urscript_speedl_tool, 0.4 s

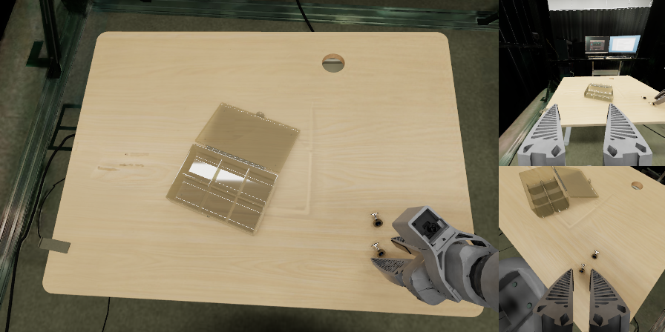R 191 739 115, -23 94 26, 75 0 66, 42. L -236 601 -40, 7 36 93, 100 1 -8, 119. Camera 783, -6 93 36, 100 7 0

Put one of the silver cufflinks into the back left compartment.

speedl(in_tool([0.003, -0.001, 0.028, 0.00, 0.00, 0.00]), a=5) # right
rq_move(168) # right
speedl(in_tool([0.000, 0.000, 0.000, 0.00, 0.00, 0.00]), a=5) # left
rq_move(3) # left
